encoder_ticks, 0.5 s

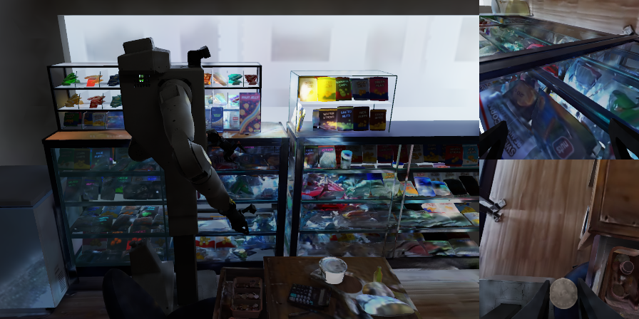R joints -23 -76 89 116 -85 7 -35, 302 -324 -273, 54 9 -84, 3 -100 -9, 24. L joints -39 -3 6 -136 -89 -7 48, 352 248 -100, 75 1 -66, -66 1 -75, 89. Camera 62 -1807 640, 13 93 -34, 99 -14 0
1786,1178,3061,3368,1081,2129,1653,24,1605,2010,2118,499,1040,1973,2592,89

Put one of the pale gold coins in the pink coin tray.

1826,1186,3073,3268,1028,2218,1708,19,1603,2011,2122,498,1043,1972,2591,89
